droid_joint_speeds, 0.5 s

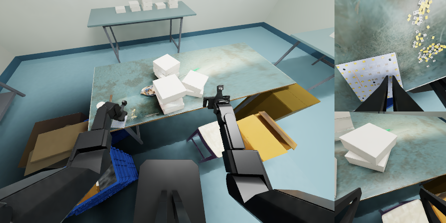R joints -6 8 0 -85 0 0 34, 612 -272 159, 85 -10 -52, -3 -99 13, 99. L joints 19 -14 9 55 2 -30 -74, 523 342 16, 0 0 -100, -27 -96 -1, 7. Torso joints 0. Base. Camera 217 23 672, 50 0 -87, 0 -100 0

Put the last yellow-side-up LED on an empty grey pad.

[0.00, 0.00, 0.00, 0.00, 0.00, 0.00, 0.00, 0.01, 0.22, -0.04, -0.29, -0.16, -0.08, -0.43, 0.15, 0.91, 0.000, 0.000, 0.000, 0.000]
